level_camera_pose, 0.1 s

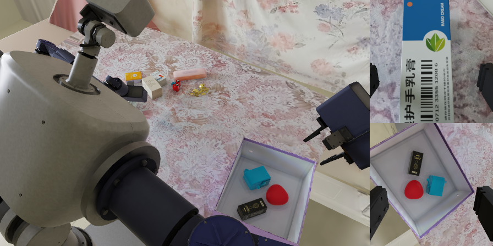R 290 552 392, -44 89 11, -49 -34 80, 53. L -229 916 917, 6 84 54, 99 0 -11, 63. Camera 946, -1 76 65, 100 1 0
R573638348456589511451466580053 L443729479506584554599500489063

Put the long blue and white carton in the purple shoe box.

R573638348456589511451466580054 L443730480506584554599500489056
